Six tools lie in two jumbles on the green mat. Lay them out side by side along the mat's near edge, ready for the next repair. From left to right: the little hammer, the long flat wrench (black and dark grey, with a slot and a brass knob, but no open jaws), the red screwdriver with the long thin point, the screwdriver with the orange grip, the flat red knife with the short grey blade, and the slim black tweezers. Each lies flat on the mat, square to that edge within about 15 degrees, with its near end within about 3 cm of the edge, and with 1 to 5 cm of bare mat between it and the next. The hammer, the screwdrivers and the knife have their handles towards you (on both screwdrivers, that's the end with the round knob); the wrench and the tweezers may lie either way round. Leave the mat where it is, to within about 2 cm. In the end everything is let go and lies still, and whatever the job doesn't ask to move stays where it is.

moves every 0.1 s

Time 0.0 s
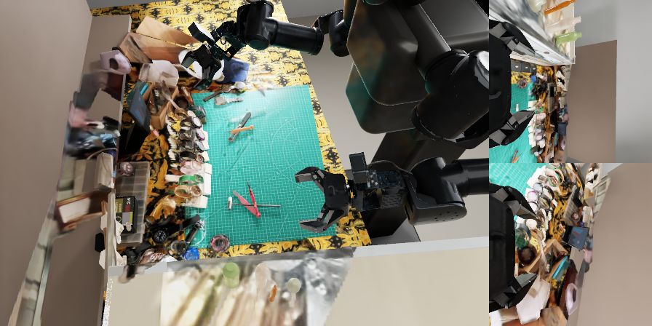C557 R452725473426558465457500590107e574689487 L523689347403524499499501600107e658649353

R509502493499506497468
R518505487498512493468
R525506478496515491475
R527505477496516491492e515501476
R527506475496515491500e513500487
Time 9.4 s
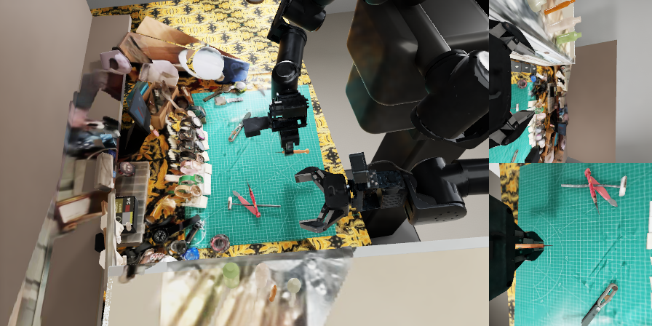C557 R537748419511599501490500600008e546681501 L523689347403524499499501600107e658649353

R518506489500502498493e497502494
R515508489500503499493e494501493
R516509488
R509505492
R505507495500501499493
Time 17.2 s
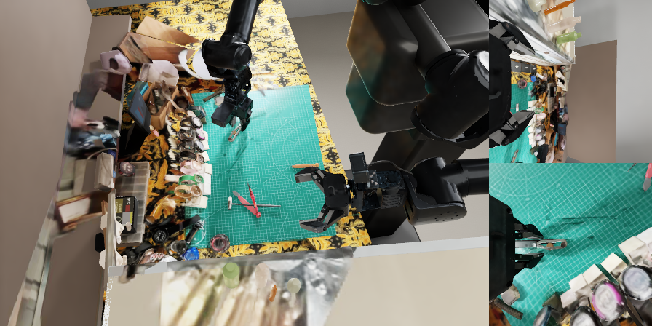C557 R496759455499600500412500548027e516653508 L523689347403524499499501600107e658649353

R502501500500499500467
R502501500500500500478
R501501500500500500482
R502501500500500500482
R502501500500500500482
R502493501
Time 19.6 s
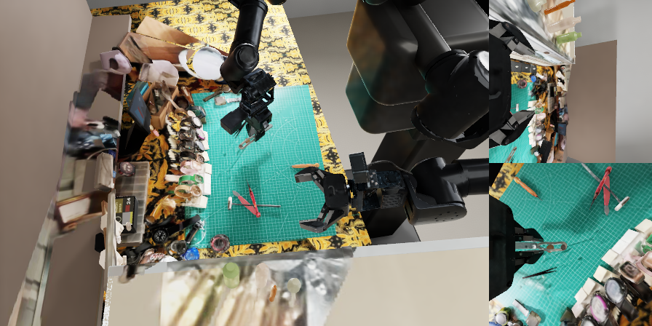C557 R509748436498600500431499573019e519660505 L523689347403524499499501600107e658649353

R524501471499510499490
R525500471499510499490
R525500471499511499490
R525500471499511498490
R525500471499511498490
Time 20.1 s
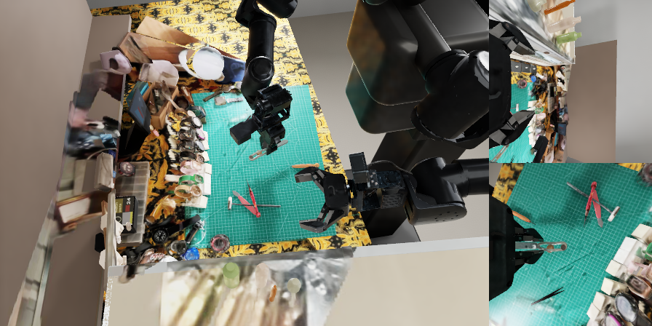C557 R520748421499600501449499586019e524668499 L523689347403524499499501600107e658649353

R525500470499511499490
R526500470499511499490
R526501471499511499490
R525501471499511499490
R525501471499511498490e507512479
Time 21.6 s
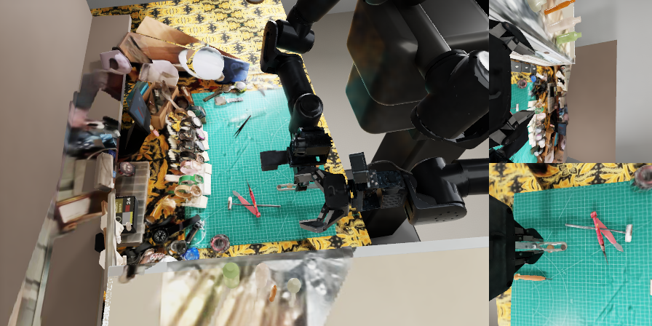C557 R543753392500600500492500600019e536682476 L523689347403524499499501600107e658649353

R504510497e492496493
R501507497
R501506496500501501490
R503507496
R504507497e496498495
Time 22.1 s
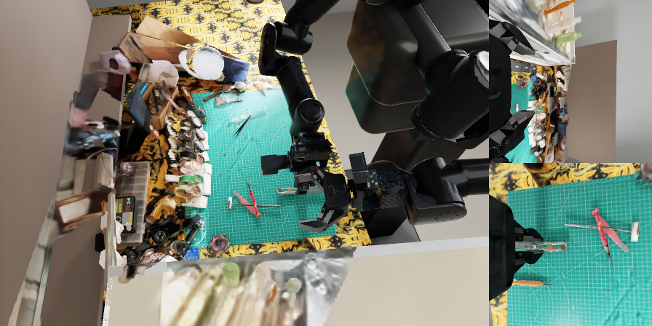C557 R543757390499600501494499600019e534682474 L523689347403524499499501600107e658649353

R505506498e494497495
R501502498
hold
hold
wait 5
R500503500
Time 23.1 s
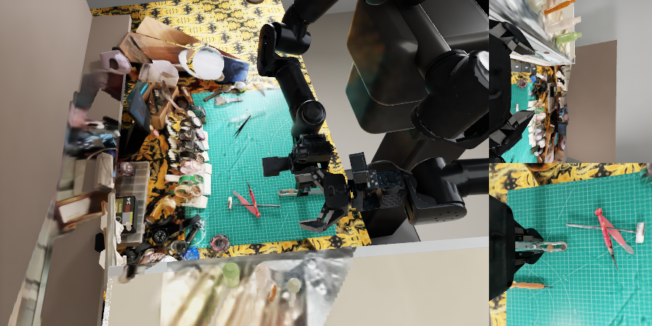C557 R544758390499600500493499600019e533681472 L523689347403524499499501600107e658649353

R500505501
R500503501500500500514
R501501501500500499512
R501501501500500499510
hold
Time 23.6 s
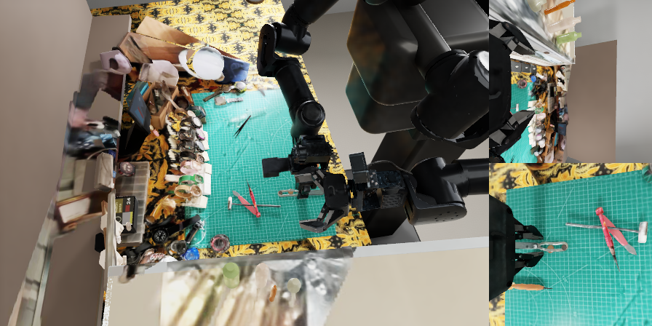C557 R544759390500600500493500600029e533681473 L523689347403524499499501600107e658649353

hold
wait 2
R497489504500499500500
R495478508500497500500
R487478515500494501500
R481483521500491501500e473480520
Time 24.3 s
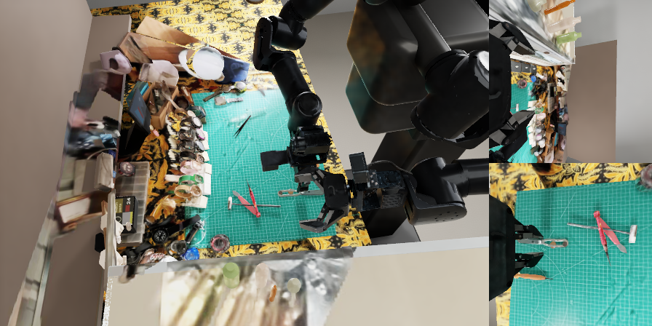C557 R542752394501600500487500599030e529678477 L523689347403524499499501600107e658649353

R477489527500490501500e470475522
R475492528500488502500
R476495530501489502500
R477496529500489501500
R477497529500489501500
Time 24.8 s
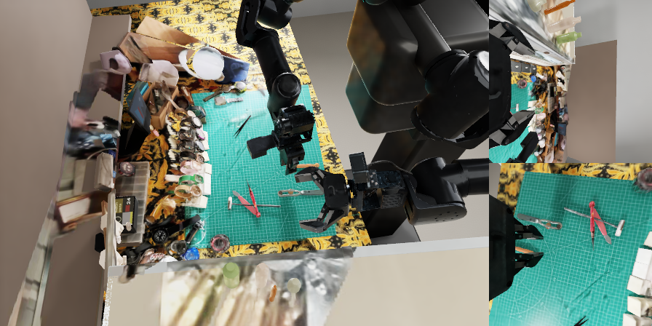C557 R533749407501600499467501594030e519668488 L523689347403524499499501600107e658649353

R476498530501489501500
R477498529501489501500e485475517
R477499529500489501500e486476516
R476499530501489502500
R476499530501489502500
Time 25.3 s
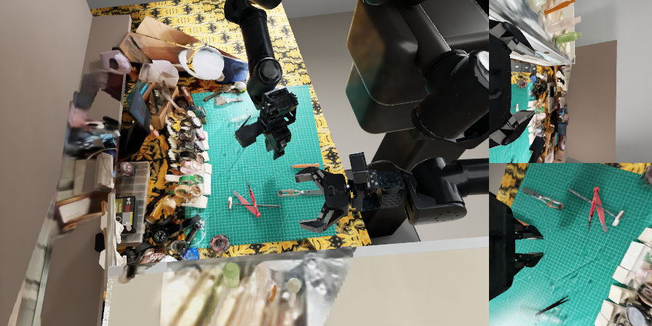C557 R523749421501600499449501586030e513657496 L523689347403524499499501600107e658649353

R476500529501489501500
R476501530501489501500
R476501530501489501500
R477501530501489501500
R476502530500489501500e500488513
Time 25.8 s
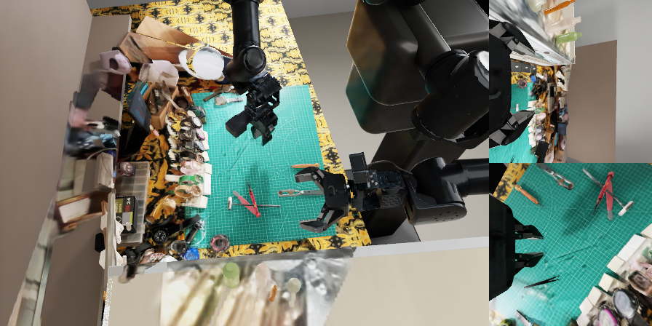C557 R514749435501600499432501573030e511649502 L523689347403524499499501600107e658649353

R477502530500490501500e502490513
R478502529501490501500
R478502527501490501500
R485502517500494501500
R488503516501495501500
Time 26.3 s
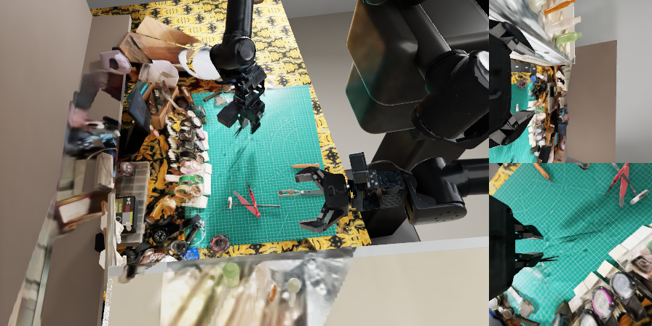C557 R505751446500600499422501562030e511645507 L523689347403524499499501600107e658649353

R489504516501493500500
R487503518501494501500
R491502512500497501500
R495504509500498500500
R496507507500497500500
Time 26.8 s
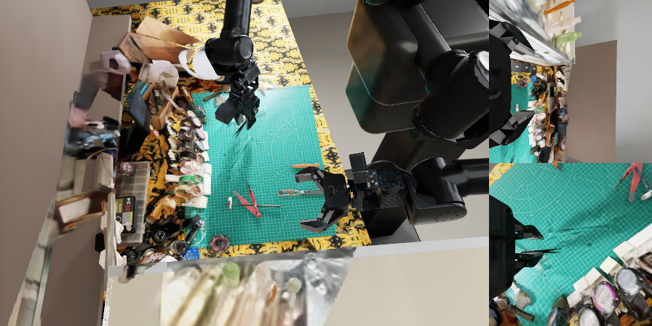C557 R501753452500600499416501555030e511643508 L523689347403524499499501600107e658649353

R495507507
R497506506501498500500
R497505505
R497505504500498501500
R497506504500497501500
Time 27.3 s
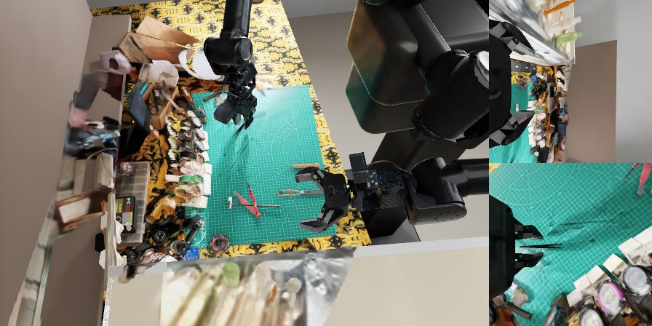C557 R499756455500600499415500552030e511643508 L523689347403524499499501600107e658649353

R499504503
R499502501
hold
hold
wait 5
R501506500
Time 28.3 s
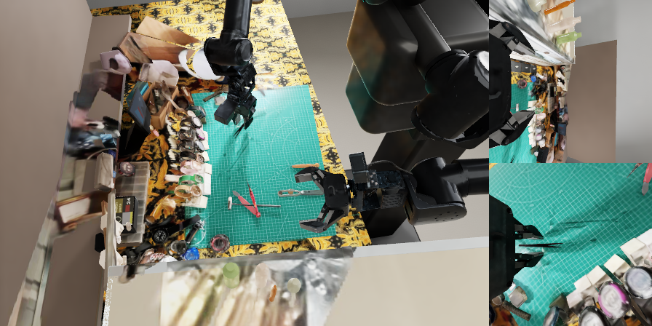C557 R498757455499600500414500551030e511644507 L523689347403524499499501600107e658649353

R502512500500501500500
R504510501500501499483
R504506501500501499483
R501503501500501500487
R501503500
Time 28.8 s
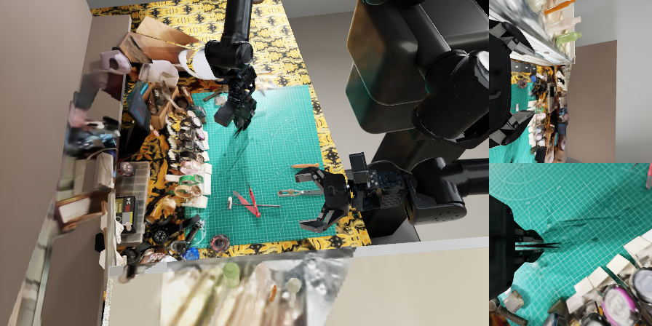C557 R499760455500600499415500552014e511645507 L523689347403524499499501600107e658649353

R501502500500500500486
R501502501500500500486
R501499501501500500493
R501499502501500500493
R501500501500500500493
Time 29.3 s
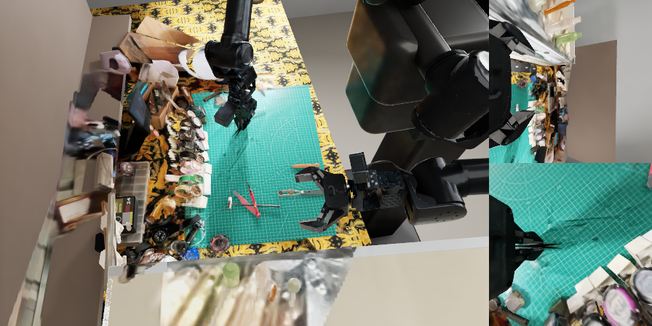C557 R499760456500600500415500552008e511645507 L523689347403524499499501600107e658649353

R501492500
R501484500
R499474501
R497468501
R496478500
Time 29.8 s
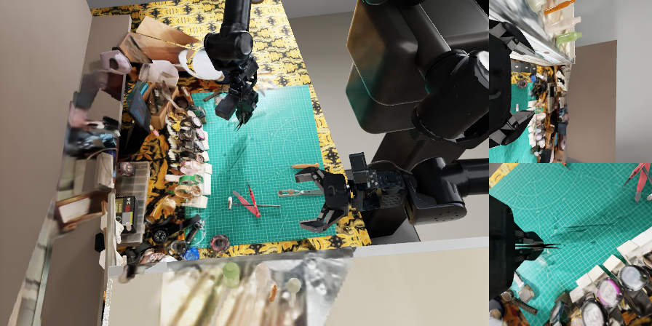C557 R500750455500600500415500552008e511641510 L523689347403524499499501600107e658649353

R496491500
R499499501
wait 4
R510499497500506500493
R521499491500512500493
R530500487500515499493
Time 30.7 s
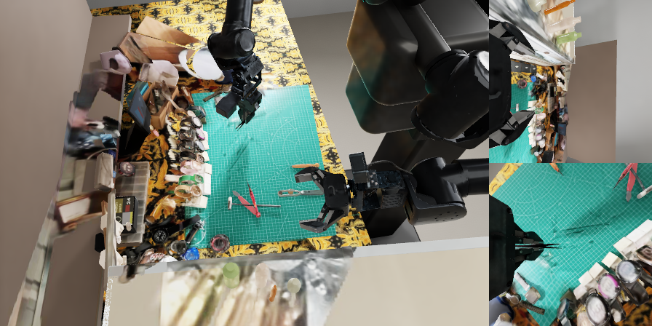C557 R504748453499600500421499561008e513642512 L523689347403524499499501600107e658649353

R532501487500516499493
R533500487499516499493
R534500487499517499493
R534500487500517499493
R534500487500516498493
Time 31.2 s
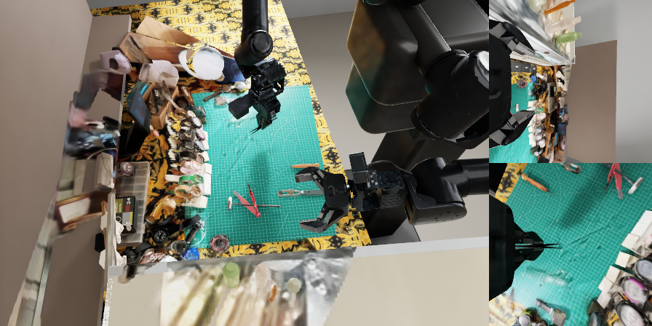C557 R518748446499600500443499582008e519648515 L523689347403524499499501600107e658649353

R534500487499516498493
R534500487499516499493e520520506
R535500487500516499493e521521505
R537501486499517498493
R537503486499516498493
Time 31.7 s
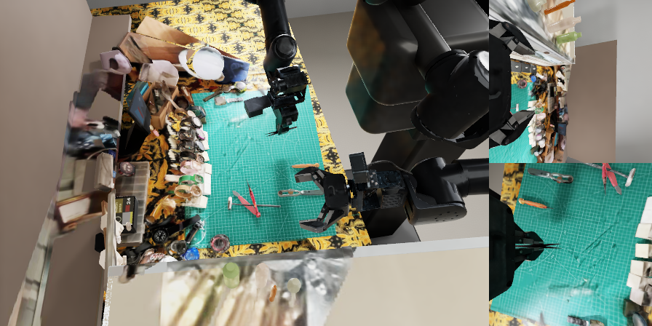C557 R532748440498600500471499596008e527656517 L523689347403524499499501600107e658649353

R536504485499516498493
R525503490499509498493
R521505491500507499493
R517508491500509500493
R522509490499508498493
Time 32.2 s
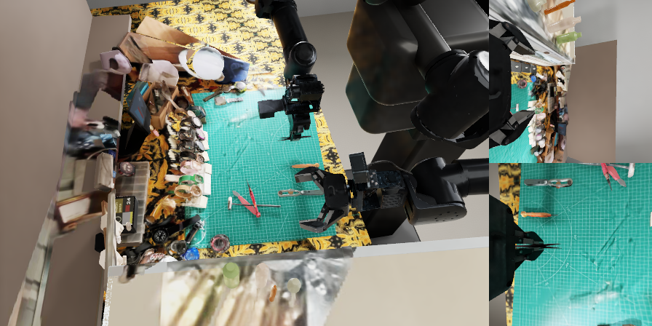C557 R541750435499600500488500599008e532663515 L523689347403524499499501600107e658649353

R515506496500504499493
R509507498
R505509498500501499493
R504510498
R504509498500501500493
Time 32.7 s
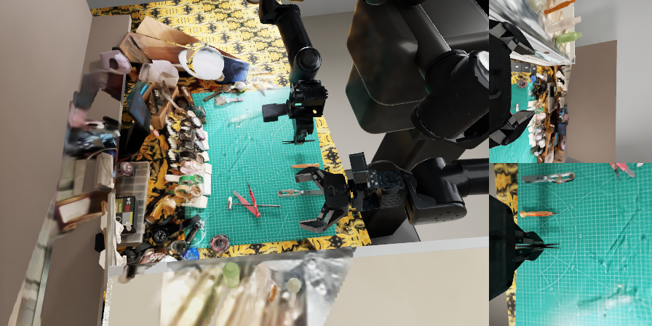C557 R545754435500600500493500600008e534666513 L523689347403524499499501600107e658649353

R504508498
R505508498500501499493
R504508498
R503506498e496501496
R502503498e496499497
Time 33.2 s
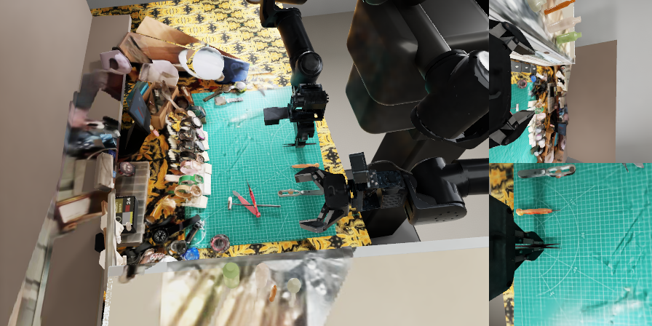C557 R546758434500600501494499600008e535668512 L523689347403524499499501600107e658649353

hold
hold
hold
hold
hold
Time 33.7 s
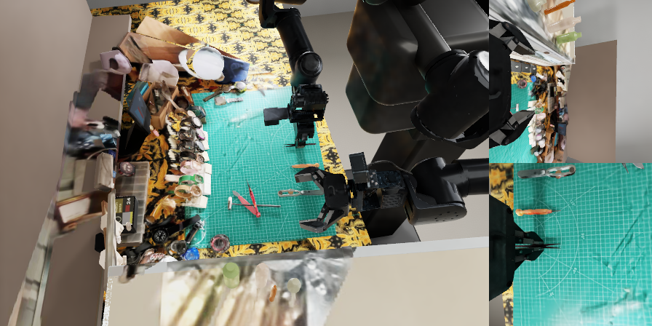C557 R546758434500600501494499600008e534668511 L523689347403524499499501600107e658649352

hold
hold
R500502501 L506494497503506497468
R500505501 L512488493506511494468
R500504501500501500514 L513486491504514492476e505467455
R501502500500500500512 L512488492503515490493e501467450
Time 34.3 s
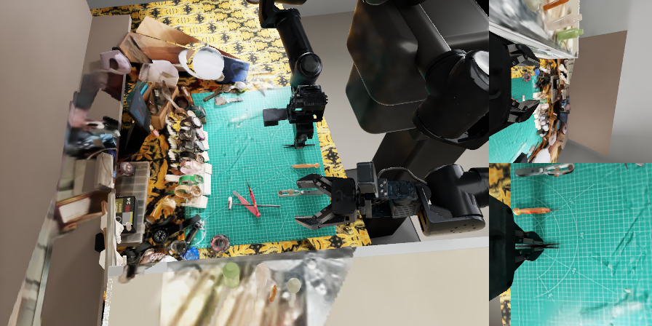C557 R546759434500600500494500600012e534667512 L527685345407532516514491599076e659641343

R501487501500500500540 L509493497501517489500
R500473502500500500540 L506495498499516489500
R495466507499500500533 L501499502497515490500
R490465511499500501515 L497501504495514491500
R490474512500500501506 L496500504497510493500e482495464
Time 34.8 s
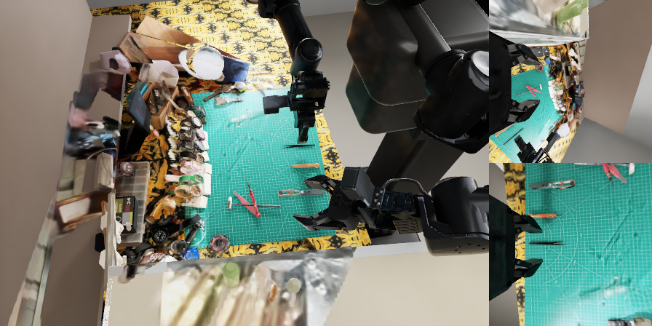C557 R546747436500600500494500600058e533663516 L529685346420548537535487593076e654635324

R488480514 L494503507496511493500e474496458
R485480520 L493510510493513490500
R480482525 L489513513491514489500
R478485527 L486514514491514490500
R477489529 L485517516491514490500
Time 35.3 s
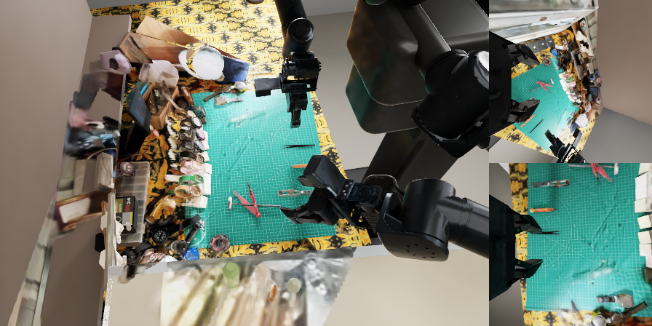C557 R539738447501600499493501600060e534651527 L525691352442567546553488584076e630633299

R477490529 L485520518490514489500
R477492530 L485522519489514490500
R477493530 L485523517489514491500
R477494531 L487525517489513491500
R477495531 L488527516488512491500
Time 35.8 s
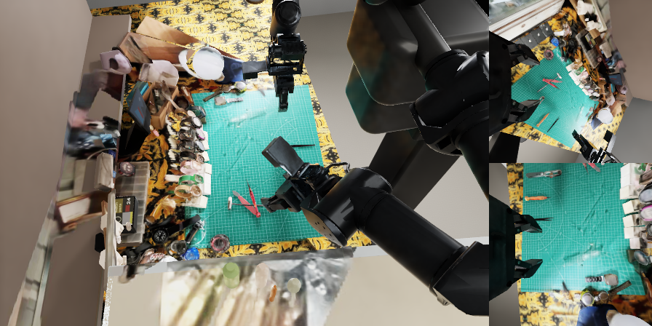C557 R530735460501600499493501600060e538639535 L517702362464583543568492573076e584617284

R476495531 L490528516488512491500
R476495531 L491529517489512492500
R484496520 L490528518490511493500
R492498508 L490528518490511494500
L490528518490511494500
